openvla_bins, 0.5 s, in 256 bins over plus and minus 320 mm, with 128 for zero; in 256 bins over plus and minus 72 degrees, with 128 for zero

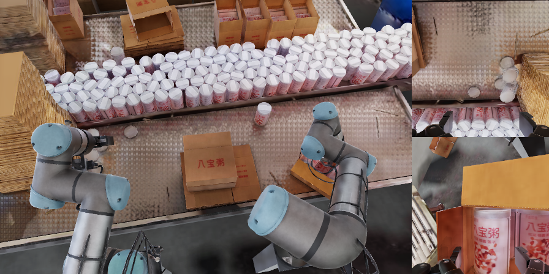R 535 117 1165, 45 66 60, -66 -21 72, 72. L -365 23 955, -7 6 100, -99 12 -7, 87. Camera 1254, 0 -48 -88

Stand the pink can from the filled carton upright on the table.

130 134 134 128 128 128 216 128 128 128 128 128 128 255
